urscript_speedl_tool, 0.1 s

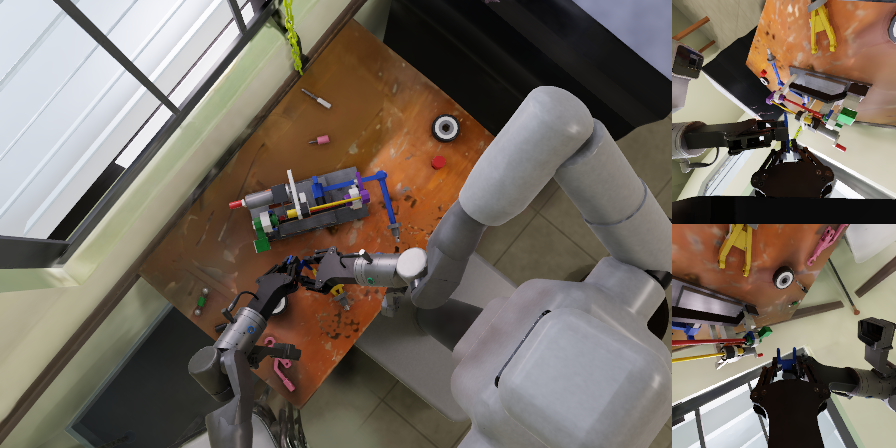R -47 1096 -17, -77 64 0, -32 -38 -87, 34. L -72 1084 -1, 44 55 71, -78 63 0, 10. Camera 1330, 1 100 7, 100 -1 0

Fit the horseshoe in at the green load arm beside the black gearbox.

speedl(in_tool([0.000, 0.000, 0.000, 0.00, 0.00, 0.00]), a=5) # right
rq_move(255) # right
speedl(in_tool([0.001, 0.004, 0.001, -0.02, 0.00, 0.02]), a=5) # left
rq_move(255) # left
